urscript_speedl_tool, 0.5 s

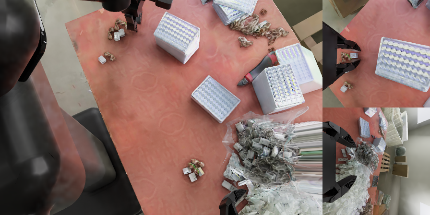R 238 764 -32, 62 57 53, 65 0 -76, 94. L -90 932 552, -3 100 -9, -29 -9 -95, 30. Camera 952, 0 96 27, 100 0 0

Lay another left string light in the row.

speedl(in_tool([0.000, 0.000, 0.000, 0.00, 0.00, 0.00]), a=5) # right
rq_move(0) # right
speedl(in_tool([0.001, 0.000, 0.001, 0.00, 0.00, 0.00]), a=5) # left
rq_move(230) # left
